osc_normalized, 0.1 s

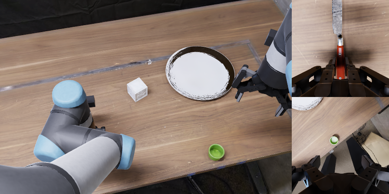R 326 -261 303, -3 4 -100, -64 -77 -1, 85. L 459 171 21, 0 0 -100, -8 -100 0, 16. Camera 35 82 890, 53 -13 -84, -23 -97 0

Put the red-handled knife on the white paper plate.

[0.001, -0.065, -0.001, 0.000, 0.000, 0.000, -1.00, -0.001, 0.001, -0.003, 0.000, 0.000, 0.000, 1.00]
